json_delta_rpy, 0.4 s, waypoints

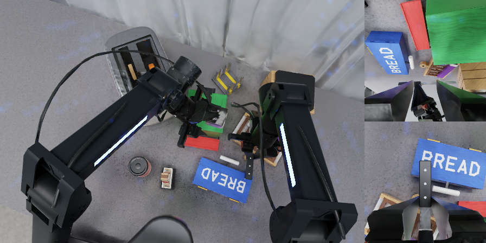R 379 -164 106, -39 0 -92, -12 99 5, 20. L 413 -16 154, -6 -60 -80, 100 -6 -3, 36. Camera 245 5 797, 25 7 -97, 27 -96 0

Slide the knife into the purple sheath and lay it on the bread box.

{"right": {"position": {"x": -4.5, "y": 15.0, "z": 7.0}, "rotation": {"roll": -0.7, "pitch": 0.4, "yaw": -19.4}, "grip": 0.00}, "left": {"position": {"x": 0.1, "y": 0.0, "z": 0.1}}}
